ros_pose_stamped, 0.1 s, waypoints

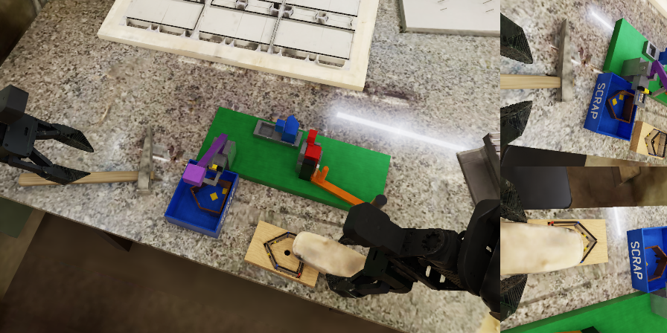R 352 -66 86, 7 46 -88, 99 -16 -1, 63. L 407 450 94, 20 -60 -77, -95 -30 -2, 48. Camera 168 42 796, 41 12 -90, 27 -96 0
right_pose: {position: {x: 0.3522, y: -0.0663, z: 0.0862}, orientation: {x: -0.741, y: -0.626, z: -0.182, w: 0.159}}
right_gripper: {position: 0.0628}
left_pose: {position: {x: 0.4068, y: 0.4499, z: 0.0943}, orientation: {x: 0.758, y: -0.559, z: 0.276, w: 0.191}}
left_gripper: {position: 0.0484}

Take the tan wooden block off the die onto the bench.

right_pose: {position: {x: 0.3547, y: -0.1071, z: 0.0810}, orientation: {x: -0.734, y: -0.636, z: -0.181, w: 0.157}}
right_gripper: {position: 0.0216}
left_pose: {position: {x: 0.4068, y: 0.4499, z: 0.0948}, orientation: {x: 0.758, y: -0.559, z: 0.276, w: 0.190}}
left_gripper: {position: 0.0489}
